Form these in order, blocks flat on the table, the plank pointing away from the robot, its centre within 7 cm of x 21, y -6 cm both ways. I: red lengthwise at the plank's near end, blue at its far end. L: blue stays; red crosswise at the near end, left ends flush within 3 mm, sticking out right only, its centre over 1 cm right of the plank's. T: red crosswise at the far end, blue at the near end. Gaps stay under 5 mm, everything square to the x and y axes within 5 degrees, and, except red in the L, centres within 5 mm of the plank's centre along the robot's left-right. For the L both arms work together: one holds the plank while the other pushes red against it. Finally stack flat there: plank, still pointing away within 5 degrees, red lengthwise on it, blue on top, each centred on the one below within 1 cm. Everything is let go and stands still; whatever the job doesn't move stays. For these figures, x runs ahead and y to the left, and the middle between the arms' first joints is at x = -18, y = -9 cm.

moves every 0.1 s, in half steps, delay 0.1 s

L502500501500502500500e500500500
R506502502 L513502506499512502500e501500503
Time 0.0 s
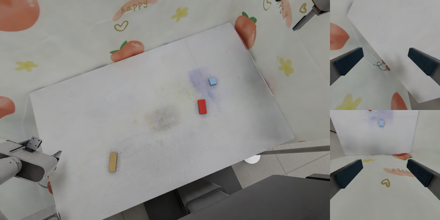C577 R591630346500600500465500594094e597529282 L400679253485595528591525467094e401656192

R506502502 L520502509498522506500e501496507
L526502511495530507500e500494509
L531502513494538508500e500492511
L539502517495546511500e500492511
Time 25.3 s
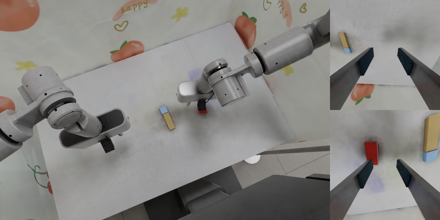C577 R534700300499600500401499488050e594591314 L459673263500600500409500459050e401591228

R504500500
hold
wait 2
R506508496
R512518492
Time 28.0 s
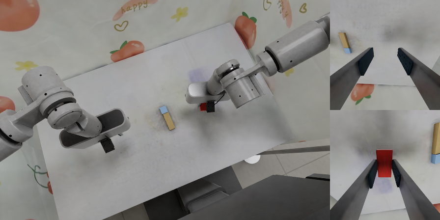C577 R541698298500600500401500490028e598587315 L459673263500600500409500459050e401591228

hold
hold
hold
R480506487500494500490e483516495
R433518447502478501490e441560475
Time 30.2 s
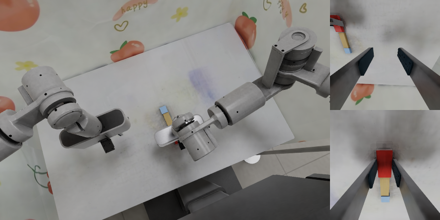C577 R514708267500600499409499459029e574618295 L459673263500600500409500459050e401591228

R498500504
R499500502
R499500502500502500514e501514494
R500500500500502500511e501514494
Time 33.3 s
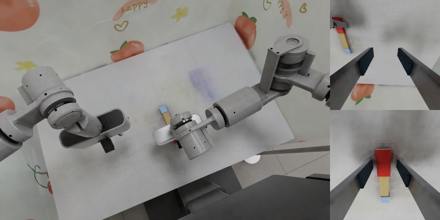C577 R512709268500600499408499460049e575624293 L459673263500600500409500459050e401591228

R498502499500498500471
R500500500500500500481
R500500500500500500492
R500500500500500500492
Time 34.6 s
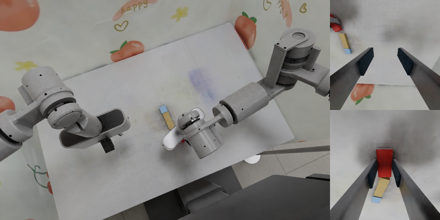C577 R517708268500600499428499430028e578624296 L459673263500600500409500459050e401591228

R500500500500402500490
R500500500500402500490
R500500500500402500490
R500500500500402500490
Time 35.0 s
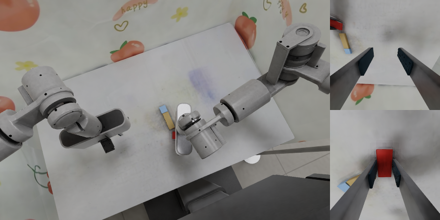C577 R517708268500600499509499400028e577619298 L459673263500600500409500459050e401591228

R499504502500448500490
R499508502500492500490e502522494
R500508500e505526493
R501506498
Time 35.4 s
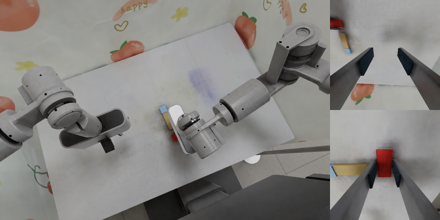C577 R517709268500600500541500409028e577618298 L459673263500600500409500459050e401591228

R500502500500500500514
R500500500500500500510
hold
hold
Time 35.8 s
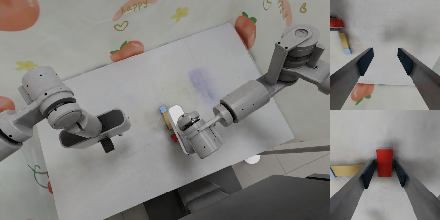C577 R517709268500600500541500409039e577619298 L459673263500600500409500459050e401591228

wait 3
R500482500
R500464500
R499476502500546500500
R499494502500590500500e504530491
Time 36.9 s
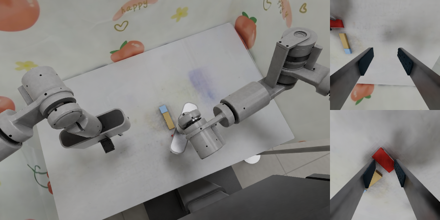C577 R517705268500600500458500409038e578624296 L459673263500600500409500459050e401591228

R500500500500598500500
R501500498498598499500
R509484474504552502513
R520468450511508505513
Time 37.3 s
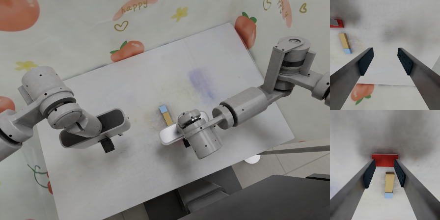C577 R518704268500600501409500458042e579629294 L459673263500600500409500459050e401591228

R515474461509498504505
R508484475506498502500
R505494489
hold
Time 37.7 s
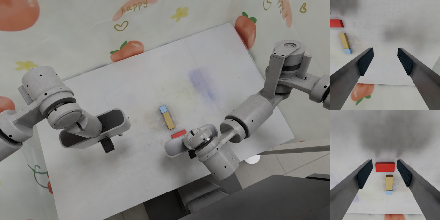C577 R520699261497600506408500460051e577630292 L459673263500600500409500459050e401591228

hold
hold
L507504505e508500506
L523516512496500500500e525504517
L545534522492500499500e548510534
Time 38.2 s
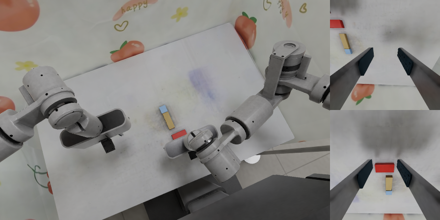C577 R521699260497600506409500460051e577630292 L460673263500600500409500459050e403591229

L563548531492500499500e569516543
L577558538492500499500e589520547
L586566544494500499500e602524546
L591568550e613526540
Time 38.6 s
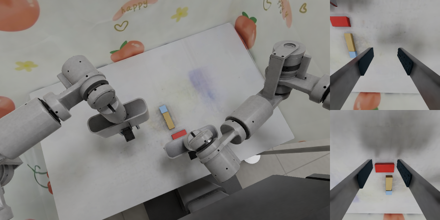C577 R521699260497600506409500460051e577630292 L474684271501600494409498459050e418594238

L594564549e617526531
L592556549504500502500e615526521
L584546547508500501500e606524513
L572534540510502502500e587518505
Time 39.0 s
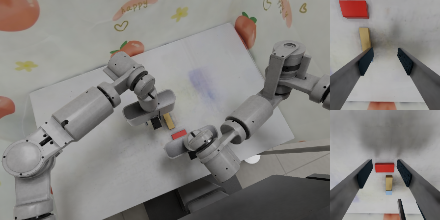C577 R521699260497600506409500460051e577630292 L494697282500600495409498459050e442600244

L556524531508502501500e570514500
L537514516e540508498
L513504506e513502499
hold
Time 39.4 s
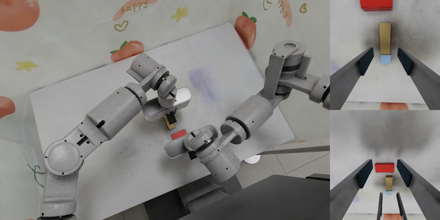C577 R521699260497600506409500460051e577630292 L504701288500600500408500460050e455603244

hold
hold
hold
R501512503500500500481 L500506500502500501494
R500524504500500500481 L500514500502500501494
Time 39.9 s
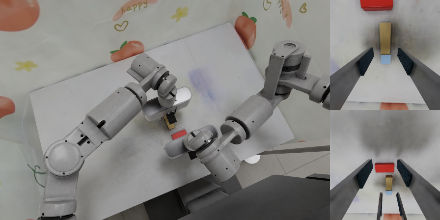C577 R521700260497600506409500460046e577630292 L504702288500600500409500460048e455603244

R498526504500500500490 L499516502
R500526504 L502516501
R500522504 L503514499
R501522503 L500518500
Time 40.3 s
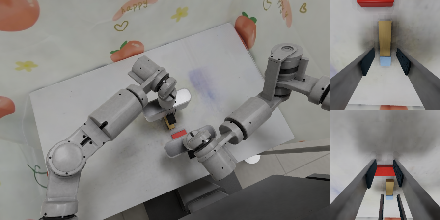C577 R520705261497600506408500460033e579633291 L504705288500600500409500459045e456605244

R500524500 L500524500
R500518500 L500518500
R500512500 L500512500
R500506500 L500506500500500500471
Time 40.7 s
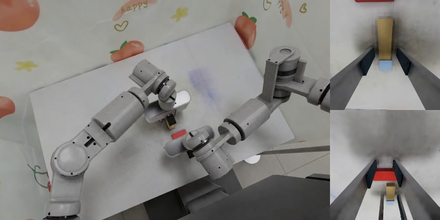C577 R520709261497600506408500460033e579634291 L504709288500600500409500460045e457607244

L501502498500500500471
L500500500500500500482
L500500500500500500492
L500500500500500500492
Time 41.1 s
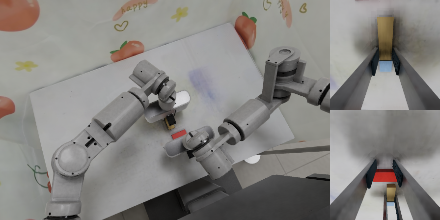C577 R520710261497600506408500460033e579635291 L504709288500600500409500459024e457608244

L500500500500500500492
R498500506
R495498511
R492498518
R492500525
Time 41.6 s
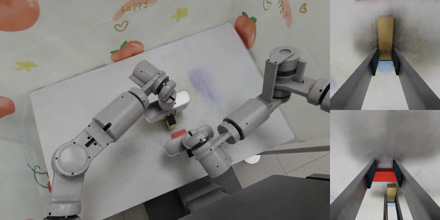C577 R520710263497600506409500459033e580635291 L504709288500600500409500459024e457608244

R492500523e506504502
R494500519e506504502
R495500515
R497500512
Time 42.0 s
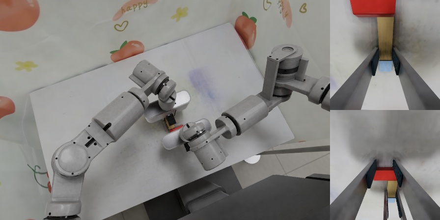C577 R518710267497600507409500459033e580634292 L504709288500600500409500459024e457608244

R498498506
hold
R502500496 L500500500500500500517
R504500491 L500500500500500500517
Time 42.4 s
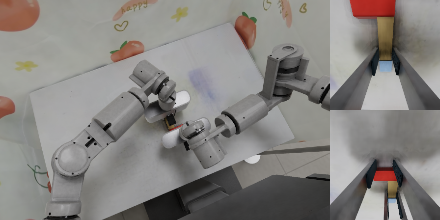C577 R518710268498600506409500459033e580634292 L504709288500600500409500460024e457608244

R503500493 L500498500500500500509
R501498498
R500482500 L500484500
R500468500 L500470500
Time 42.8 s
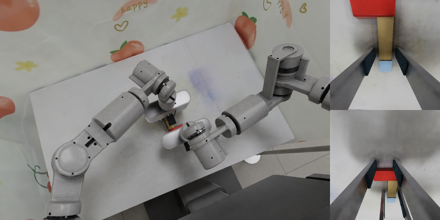C577 R519709267497600506409500460033e580634292 L504709288500600500409500459040e457607244

R491468520506500502540 L489466519504500502506
R481470538509500504540 L479468539509500504506
R485476530509500504534 L483476534509500504500
R489484521507500503520 L488484523507500503500
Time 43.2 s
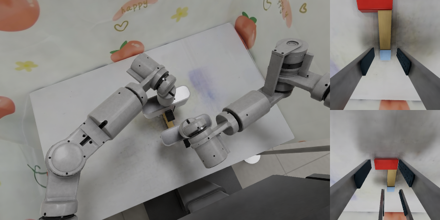C577 R517703272496599510409500460064e579630293 L502703292498600504408499460046e456603244

R495492511504500502507 L493492510
L498496504
hold
hold
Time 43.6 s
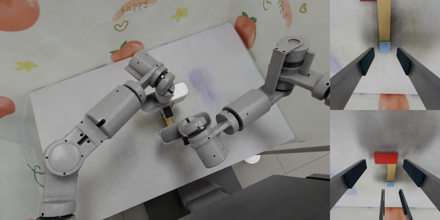C577 R516702274495599512409500460078e579629294 L500701295497600507408500460046e456602244

hold
R498512499 L503512497
R496522498 L506524496
R496524498 L506526496
R496516498 L505516498
R498516499 L502514501
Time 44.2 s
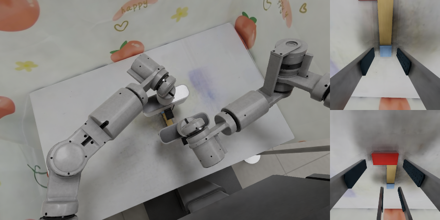C577 R515705274494599513408500460078e579630293 L501705294497600506408500460046e456604244

R500520500 L500520500
R500514500 L500516500
R500510500 L500510500
R500510500 L500508500
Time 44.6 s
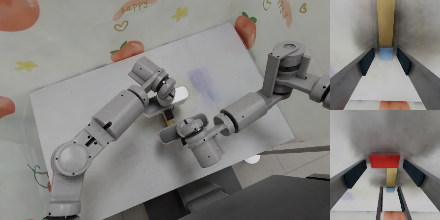C577 R515708274494599513408500460078e579632292 L501708294497600506409500459046e457606244

R501506498498500499471 L500504500500500500471
R500500500500500500471 L500502500500500500471
R500500500500500500482 L500500500500500500482
R500500500500500500491 L500500500500500500492
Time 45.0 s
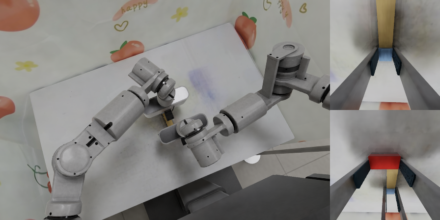C577 R515709274495599513408500460058e579632292 L501709294497600506409500459026e458607244

R500500500500500500492 L500500500500500500492
R500500500500500500492 L500500500500500500492
R502486496 L498486504
R503472493 L497472507
R498460495 L487466499
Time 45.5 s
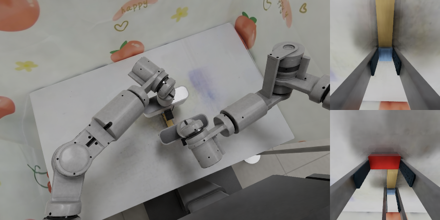C577 R515708274495599513408500460058e579632292 L501707294497600506409500460026e457606244

R493454497 L478464490
R494474498 L485478495
R498494499 L496494500
hold
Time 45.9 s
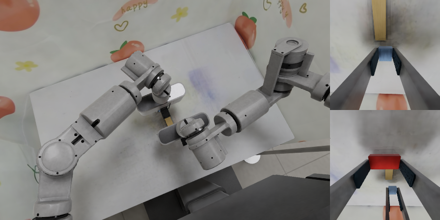C577 R514701273494599513408500460058e577628293 L498701295497600507409500459026e453601245

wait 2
L462498501498500504490e480492500
L371488496494502515490e432470501
L281472477485500524490e388444493
L248458454481496524490e369430480
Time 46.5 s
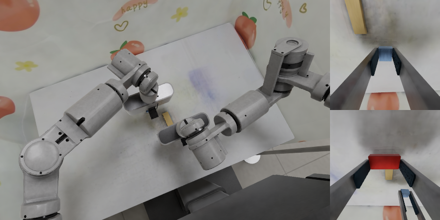C577 R514701273494599513408500460058e577628293 L480700293490599503408492461026e444597244

L276454438481496520490e378432469
L361466449486496512490e422454473
L449486478495496502490e468482488
L491498496
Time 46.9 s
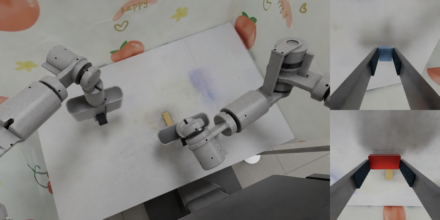C577 R514701273494599513408500460058e577628293 L441692283477597491412476460026e423586240

hold
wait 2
R495500507e502500501
R481502524e496494500
R466506544e490488498
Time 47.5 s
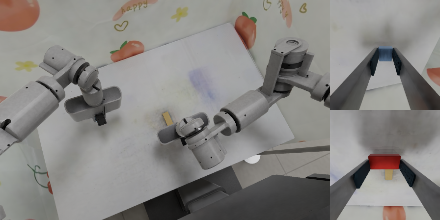C577 R513701274495599513408500460058e577628293 L441692282478597491412476460026e422585239

R457506560e487486494
R455506568e485484494
R458506571e483482493
R469504567e487484494
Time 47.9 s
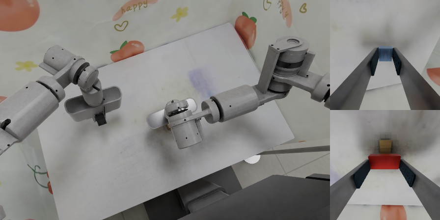C577 R505703287495599512409500459058e574625291 L441692282478597491411476460026e422585239

R479504554e491488496
R488502532e494492498
R495500511e499498502
hold
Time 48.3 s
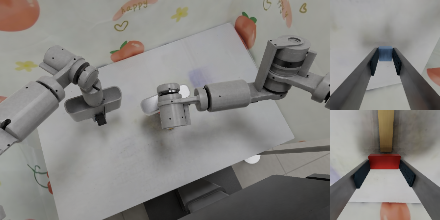C577 R501704297495599512408500460058e572623290 L441692282478597491411476460026e422585239

hold
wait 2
R499512502
R498524506
R500520504
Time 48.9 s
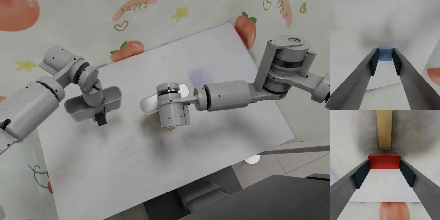C577 R500705298494599512408500460058e571623290 L441692282478597491411476460026e422585239

R501514498
R502512496
R502508494
R503502493
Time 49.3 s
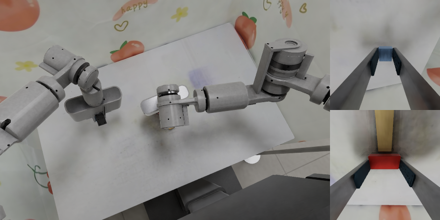C577 R500708297495599512408500460058e571624289 L441692282478597491411476460026e422585239

R504500495
hold
R502502501500500500514
R500502500500500500510
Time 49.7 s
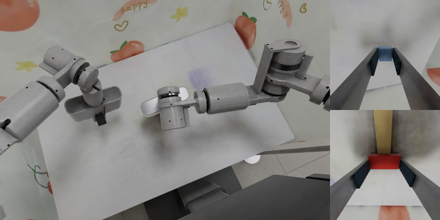C577 R500708296494599512408499460061e572625289 L441692282478597491411476460026e422585239

hold
hold
hold
hold
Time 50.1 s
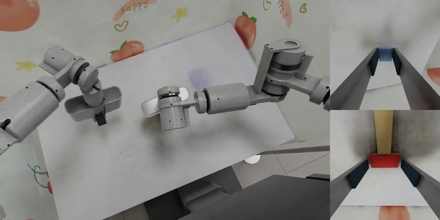C577 R500708296494599512409500460068e572624289 L441692282478597491411476460026e422585239

hold
R500482500
R500466500
R500450500500500500511
R500436500500500500511
R499440502
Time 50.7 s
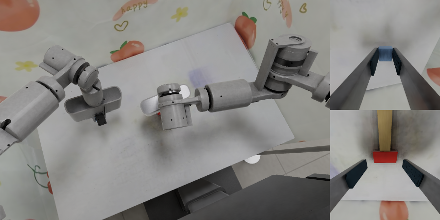C577 R501700296495599512409500459077e572622291 L441692282478597491411476460026e422585239

R499448502
R500464500
R499478502
R502492501
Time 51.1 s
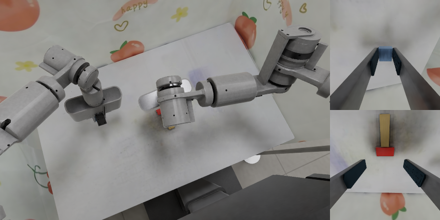C577 R501690296495599513409500459079e571617292 L441692282478597491411476460026e422585239

R500498500
hold
hold
R505502504e504498506
R521506518502496496500e514488519
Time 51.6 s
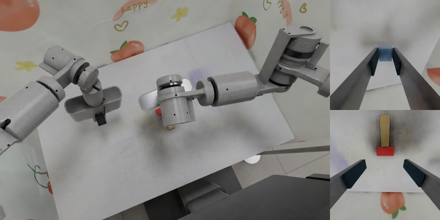C577 R501690296494599513409500459079e571616293 L441692282478597491411476460026e422585239

R542512538504492491500e522474534
R563516556503492488500e533460545
R584516569502494486500e543450551
R603512579502496481500e549440552
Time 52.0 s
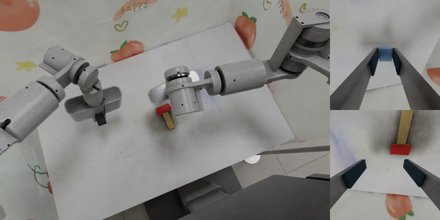C577 R512693305501599514411507455079e577610301 L441692282478597491411476460026e422585239

R617508581498500480500e553432549
R623502577497506481500e557430544
R620494569498510484500e556434537
R609490556497512488500e549442528
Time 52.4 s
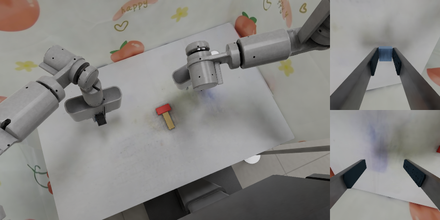C577 R534694320514598513413518455079e587597310 L441692282478597491411476460026e422585239

R584490543496510489500e538454519
R549494523498506495500e520474509
R516496509e509490504
hold
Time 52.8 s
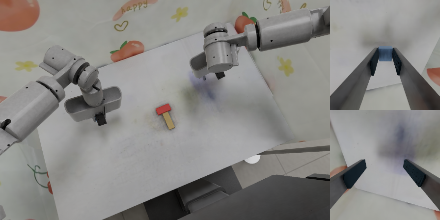C577 R551693329522597509411524460079e596588314 L441692282478597491411476460026e422585239

hold
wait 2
L514502502502502501490e507502503
L553512503504502500490e526508509
L603524503510502498490e549518517
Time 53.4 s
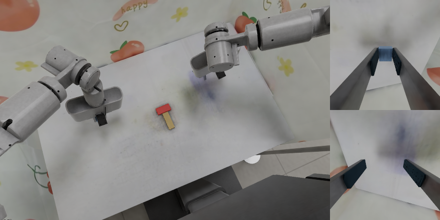C577 R552693329522597509411524460079e596588315 L443693282478597492411476460026e424586240

L648532496512502492490e567526520
L677536485514504488490e579532519
L692532470513504486490e587534516
L691524456510504482490e586532509
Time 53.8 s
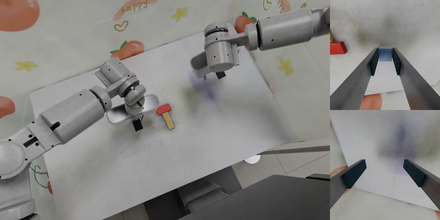C577 R552693329522597509411524460079e596588315 L476699280484599501410486459026e438591244

L675516449508502482490e576528505
L639510451505502485490e561522500
L582504468502502490490e538514499
L532502487e513506499
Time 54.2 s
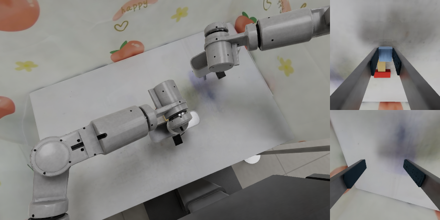C577 R552693329522597509411524460079e596588315 L510702271496600506408499460026e453597245

L505500498
hold
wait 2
L500512500
L498524499
